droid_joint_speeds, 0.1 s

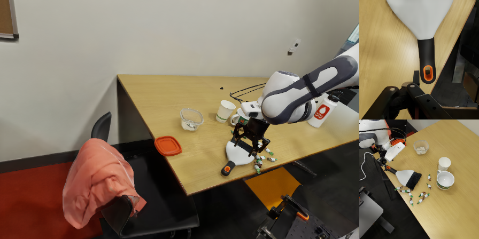R joints 1 12 -17 -144 7 154 -114, 437 -128 132, -3 1 -100, -100 -2 3, 63. Camera 295 649 666, 43 -70 -56, -70 -66 28

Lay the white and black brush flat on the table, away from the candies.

[-0.17, 0.30, 0.19, 0.08, 0.14, 0.24, -0.19, 0.27]
